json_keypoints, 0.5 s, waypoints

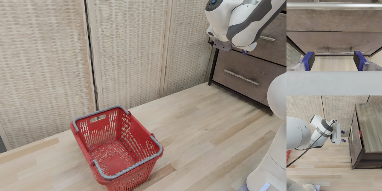R 417 -316 284, 1 -75 -66, -100 -1 0, 78. Camera -71 524 544, 71 -48 -51, -55 -83 3
{"arm": {"points": [415.4, -226.0, 363.5, 465.7, -315.3, 284.1, 367.6, -316.4, 283.7]}}

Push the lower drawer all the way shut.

{"done": true}
